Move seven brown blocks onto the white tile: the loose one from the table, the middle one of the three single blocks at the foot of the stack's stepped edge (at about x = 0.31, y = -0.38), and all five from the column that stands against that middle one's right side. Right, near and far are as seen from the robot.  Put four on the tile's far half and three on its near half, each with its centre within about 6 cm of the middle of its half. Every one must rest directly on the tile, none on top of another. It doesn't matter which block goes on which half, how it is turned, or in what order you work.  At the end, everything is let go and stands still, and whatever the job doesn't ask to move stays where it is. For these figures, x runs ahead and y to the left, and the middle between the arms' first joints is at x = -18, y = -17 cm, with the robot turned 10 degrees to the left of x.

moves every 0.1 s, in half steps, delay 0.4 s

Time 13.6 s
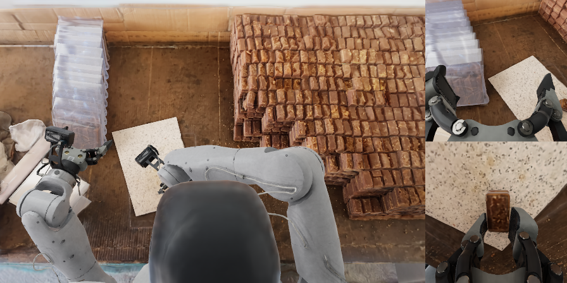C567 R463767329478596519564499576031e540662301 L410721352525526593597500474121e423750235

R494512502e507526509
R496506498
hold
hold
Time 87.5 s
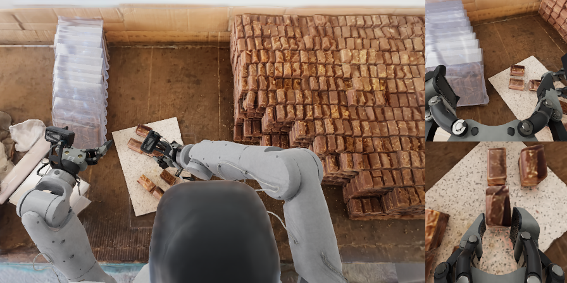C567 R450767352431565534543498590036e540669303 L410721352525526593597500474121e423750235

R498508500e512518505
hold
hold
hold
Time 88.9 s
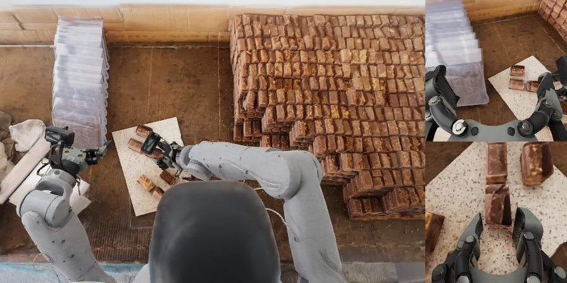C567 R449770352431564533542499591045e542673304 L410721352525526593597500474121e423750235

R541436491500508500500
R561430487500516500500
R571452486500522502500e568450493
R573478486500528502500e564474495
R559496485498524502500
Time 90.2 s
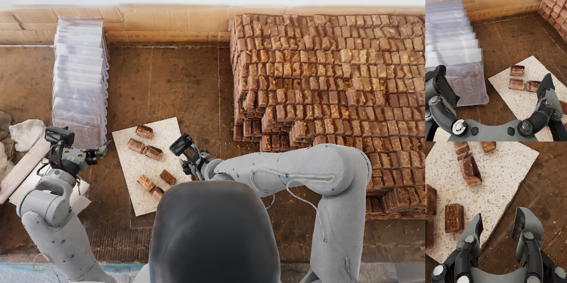C567 R477758347446564554570498571045e563659302 L410721352525526593597500474121e423750235

R557500487498524500500
R557502485498522502500e544518494
R565502485500526502500
R565506485498524500500
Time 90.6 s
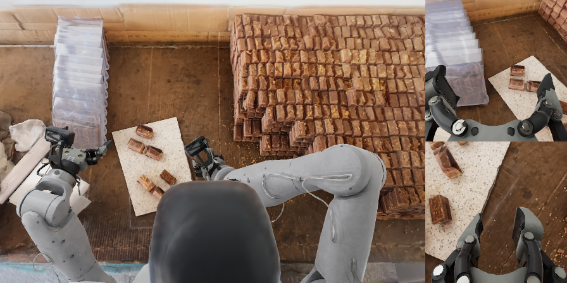C567 R491758345458564565583498555045e571660301 L410721352525526593597500474121e423750235

R561506483498522502500
R569504486498526502500e527500490
R569508484496526502500e519492490
R567504487500522500500
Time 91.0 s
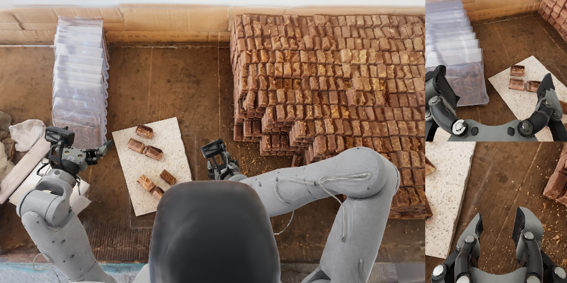C567 R504758343470564571591498541045e579662299 L410721352525526593597500474121e423750235

R571504488500522500500
R577510486498524500500e523496488
R577512486498524500500e513488489
R575508488500522498500
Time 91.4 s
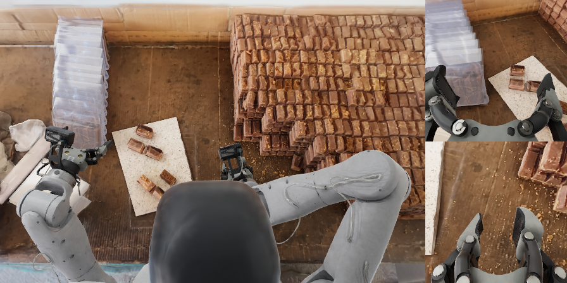C567 R516759341480564575597499526045e584663297 L410721352525526593597500474121e423750235

R573506488500524500500
R575508486500524500500
R575512486498524500500e515490487
R577514484498524500500e509484489
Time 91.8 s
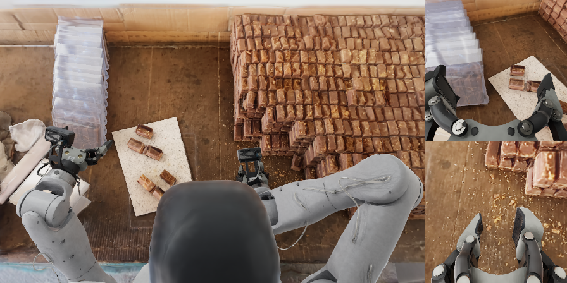C567 R532761338495564577600499508045e590663295 L410721352525526593597500474121e423750235

R573506490502520498500
R573508488500522500500
R569508488498522502500
R546506492500514502500
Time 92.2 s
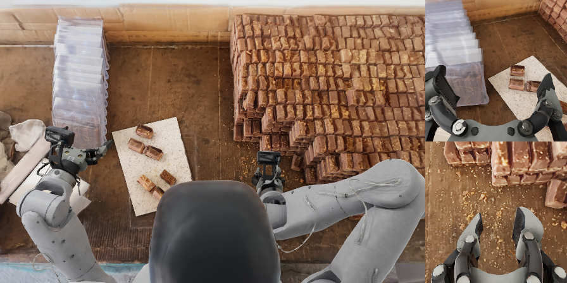C567 R547763336508564577600499491045e595663291 L410721352525526593597500474121e423750235

R536506499500508500500e505492492
R534508503500506500500e504490494
R535508507
R529506506500504500500
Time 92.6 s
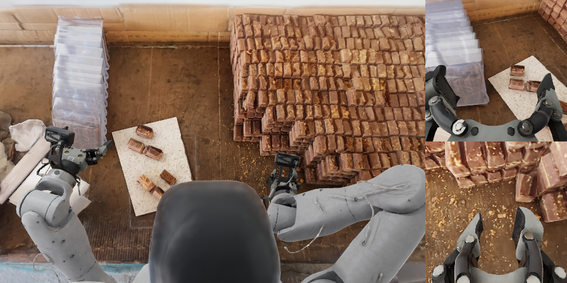C567 R560764334517564575598499478045e599663288 L410721352525526593597500474121e423750235

R524506504
R518502505500504500500
R516504503
R514504503500504502500
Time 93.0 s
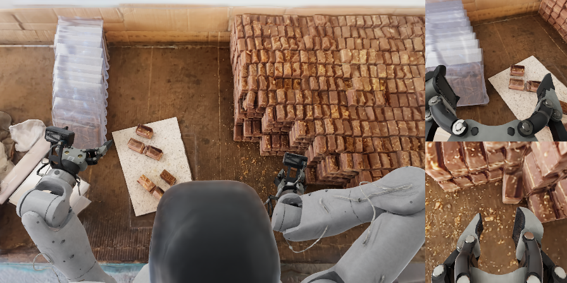C567 R566766335520564574597499476045e601662287 L410721352525526593597500474121e423750235

R516504503
R514502503
R510500503
R504500502
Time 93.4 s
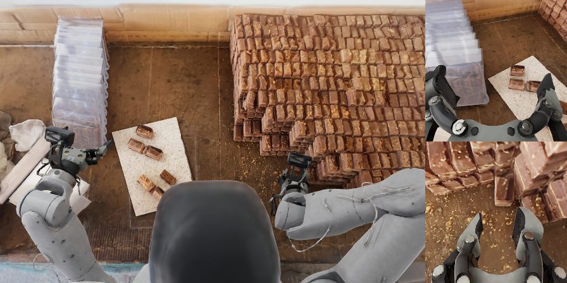C567 R569767335521564574597499474045e602662286 L410721352525526593597500474121e423750235

hold
hold
hold
R501510514500504500500
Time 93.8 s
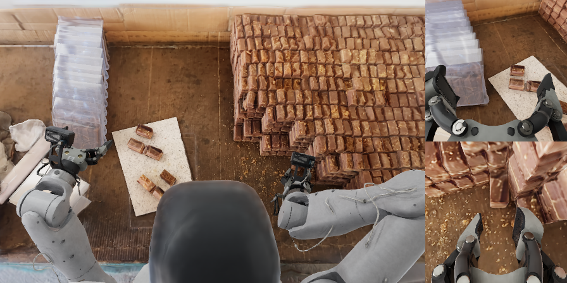C567 R571767336521564574596499473045e602662285 L410721352525526593597500474121e423750235

R502520526500506500500
R500522528500506500500
R502522522
R501518518
R501514516500502500500
R499508514500504500500
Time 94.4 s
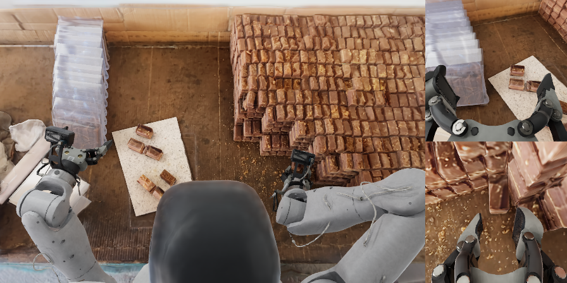C567 R572770340524564573595499470045e601664287 L410721352525526593597500474121e423750235

R497506510500506500500
R498502506500504500473
R500500502500502500473
R500500500500500500482
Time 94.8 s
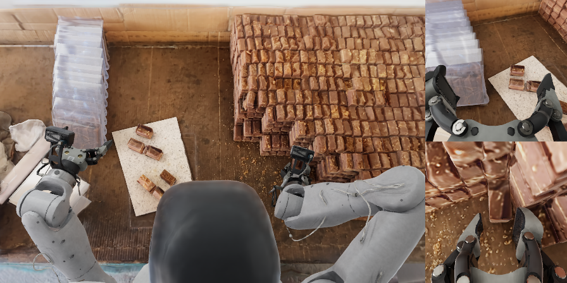C567 R572773343525564573595499468045e600666289 L410721352525526593597500474121e423750235

R500500500500500500490
R500500500500500500490
R500500500500500500490
R498488496
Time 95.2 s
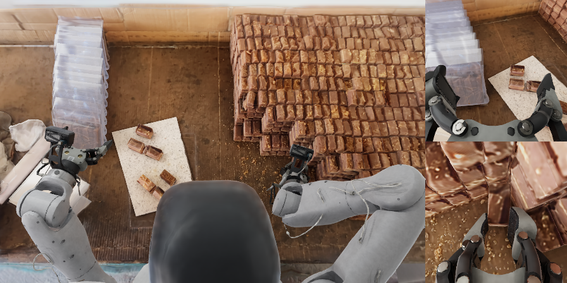C567 R572773344526564572594499466029e599667290 L410721352525526593597500474121e423750235

R495474492
R486462479
R477456470
R482472479
R490488495
hold
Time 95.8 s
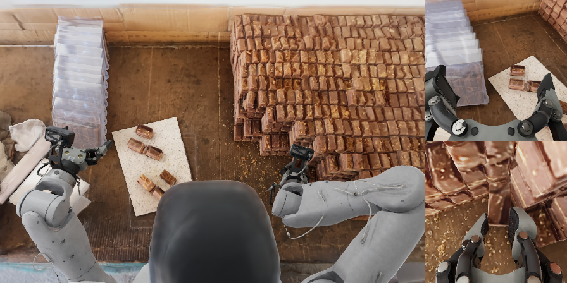C567 R571769342527564572594499466029e600665288 L410721352525526593597500474121e423750235

hold
hold
hold
hold
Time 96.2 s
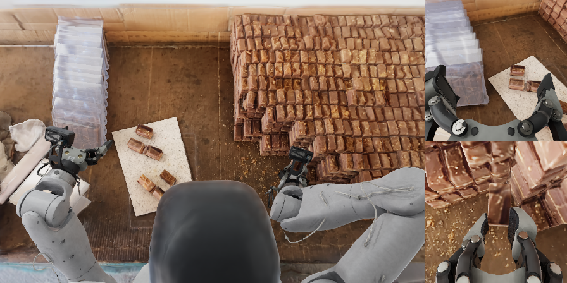C567 R569766339526564572594499466029e600663288 L410721352525526593597500474121e423750235

hold
R476494502500492500490
R452492504500486500490
R432488505500478500490
R426490504500476500490
R428490504500476500490
R426490504500476500490
R424490502500476500490e455480520
R422488502500474500490e451478520
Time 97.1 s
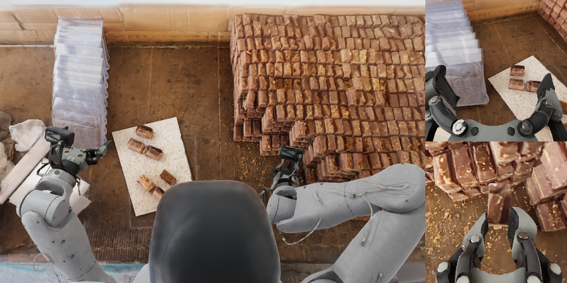C567 R558763340517564575598499478029e596661290 L410721352525526593597500474121e423750235

R422486506500474498490
R422486508500474500490
R422486508502474500490
R425486510502476500490
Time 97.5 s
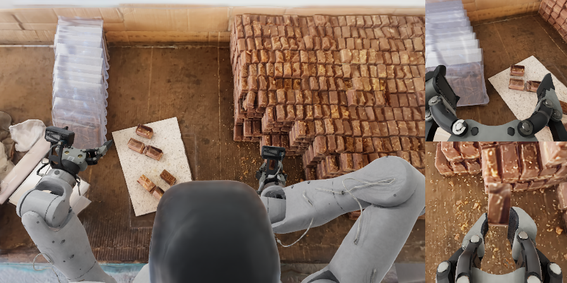C567 R543762340505564577600499495028e589659293 L410721352525526593597500474121e423750235

R423488512500474500490
R425488514502474500490
R427488516502476500490
R425490516500474500490
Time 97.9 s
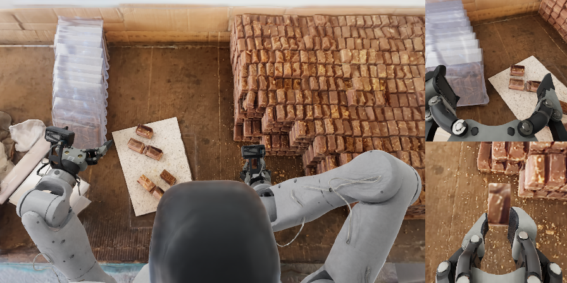C567 R528760341491564576599499512028e581656296 L410721352525526593597500474121e423750235

R431488518502474500490
R434490521502474500490
R430494522502474500490
R438494523502476500490
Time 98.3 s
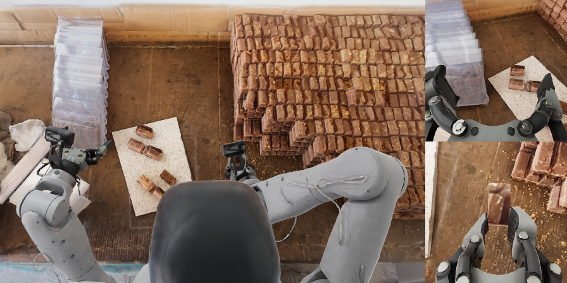C567 R513758343477565573595500530028e574653297 L410721352525526593597500474121e423750235

R438496523502476500490
R436496527502474498490
R444498525502476498490
R444500527502476500490e477510508
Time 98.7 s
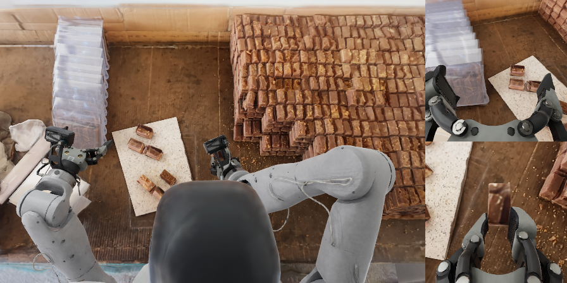C567 R501757346466564568589500545028e568652298 L410721352525526593597500474121e423750235

R440504531500472500490e477516510
R450504526500478500490
R448502528502478498490
R440506529500472498490
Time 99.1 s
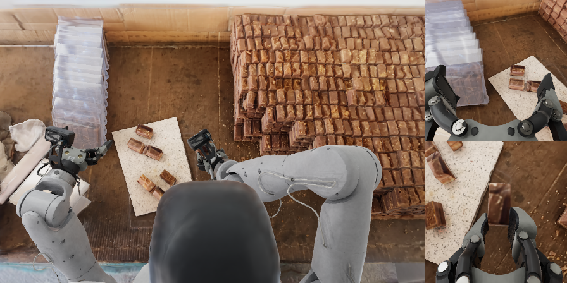C567 R487756351453564561578499562028e561652299 L410721352525526593597500474121e423750235

R450504528502478500490
R452506528502478500490
R440508527500472498490
R450506528502478498490
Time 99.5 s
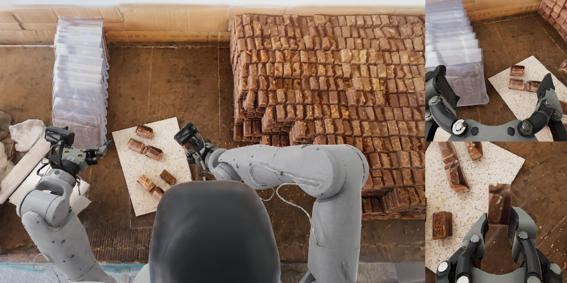C567 R475757356442564550565500576028e555655300 L410721352525526593597500474121e423750235

R458520525502482498490
R461534519500484498490
R465536517500486498490e481556514
R479524510500492500490e493542509
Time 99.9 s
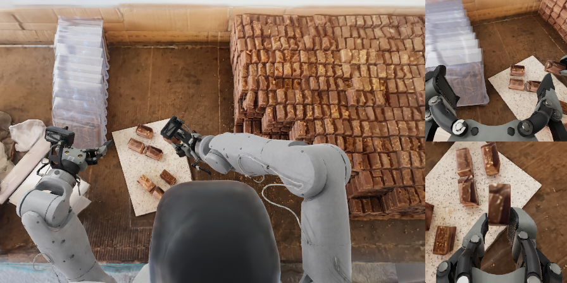C567 R464757361434564541552499585028e549660302 L410721352525526593597500474121e423750235

R487522507
R492524505
R492526501500498498490
R496524502
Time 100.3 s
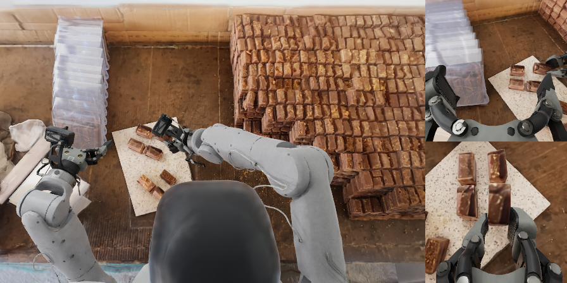C567 R458762364431564534544499590028e545668304 L410721352525526593597500474121e423750235

R496520502e502524504
R498520502e506524504
R498516502498498502490
R498516504
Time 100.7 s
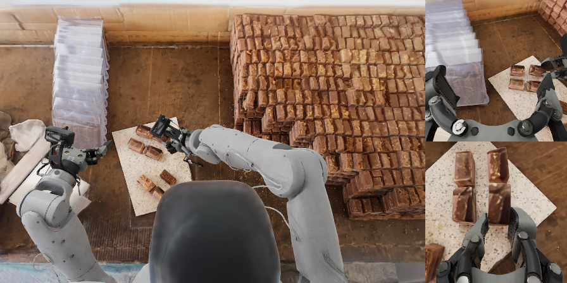C567 R456766365431564534543499590028e544673305 L410721352525526593597500474121e423750235

R500512504
R500506502
hold
hold
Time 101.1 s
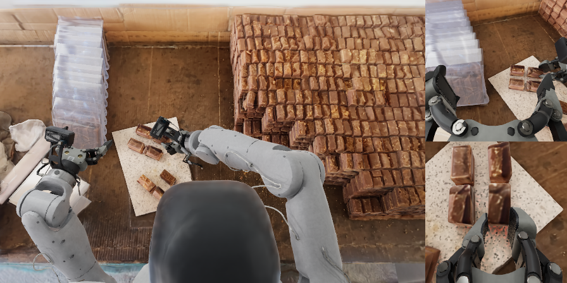C567 R455769365430564533542499591028e544676305 L410721352525526593597500474121e423750235

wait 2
R502502500502500498519
R500502500500500498519
R500500500500500500515
hold
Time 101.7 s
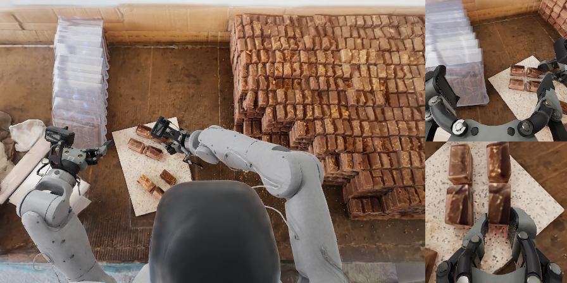C567 R455770365430564533542499591028e544678305 L410721352525526593597500474121e423750235

hold
hold
hold
R508486495
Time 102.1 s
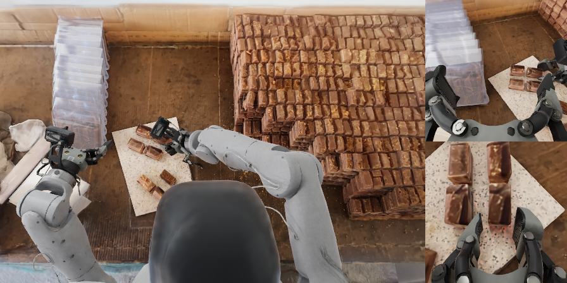C567 R455770365431564533542499591046e544677305 L410721352525526593597500474121e423750235

R513468493
R523442492
R529428490
R539422487
R547422482
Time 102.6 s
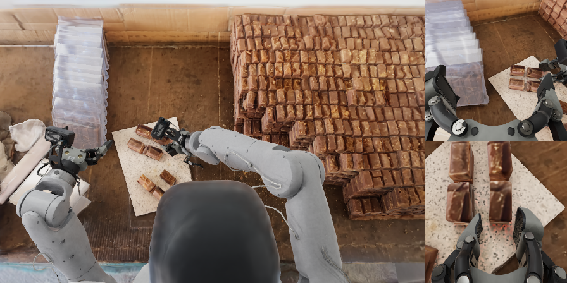C567 R457768364431565533542499591046e546674305 L410721352525526593597500474121e423750235

R553422480
R554422478
R533450489e547464482
R514480499e524492494
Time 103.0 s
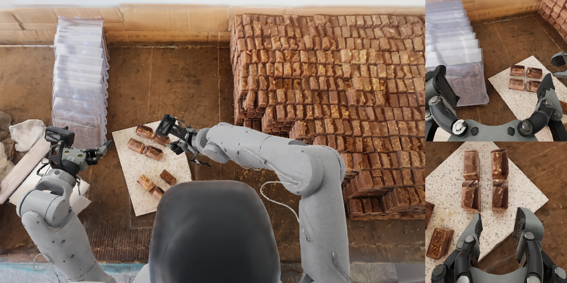C567 R464755360431565533542499591046e553662303 L410721352525526593597500474121e423750235

hold
hold
hold
hold
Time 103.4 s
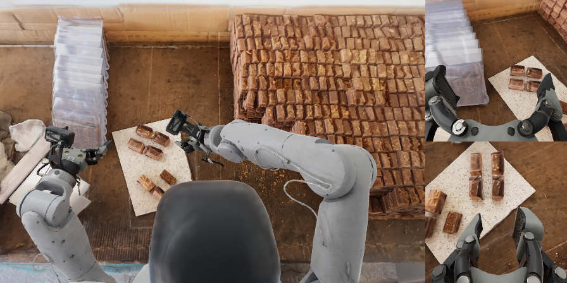C567 R472745358431564533542499591046e561653299 L410721352525526593597500474121e423750235

hold
hold
hold
hold
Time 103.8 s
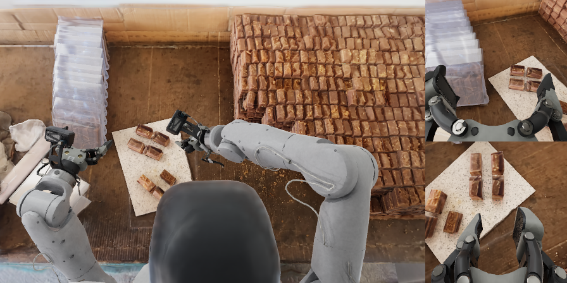C567 R471745358431564533542499591046e562653299 L410721352525526593597500474121e423750235

hold
hold
hold
hold
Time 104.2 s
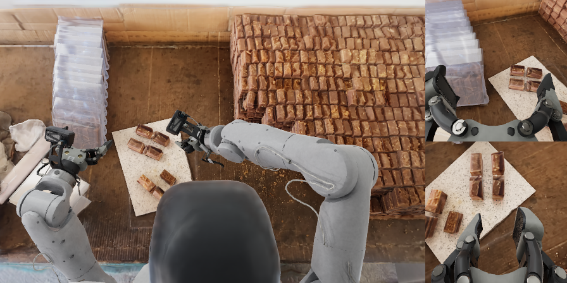C567 R471745358431564533542499591046e562653299 L410721352525526593597500474121e423750235

hold
hold
hold
hold
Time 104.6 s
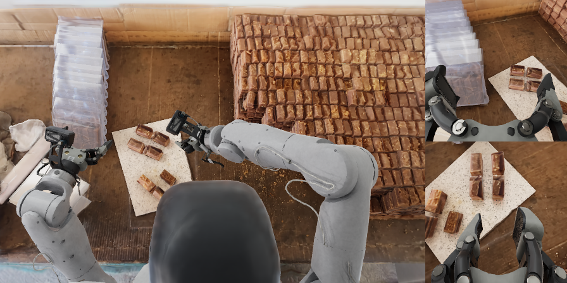C567 R471745358431564533542499591046e562653299 L410721352525526593597500474121e423750235

done
